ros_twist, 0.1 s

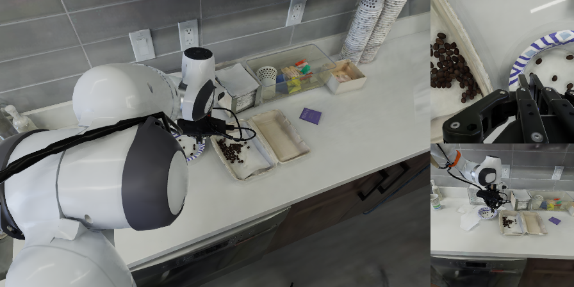R 593 -129 253, 0 3 -100, 9 100 3, 10. Camera 23 -131 998, 59 -5 -80, -9 -100 0

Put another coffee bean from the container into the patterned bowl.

twist: {linear: {x: 0.011, y: 0.113, z: -0.047}, angular: {x: 0.00, y: 0.00, z: 0.00}}
gripper: {position: 0.000}
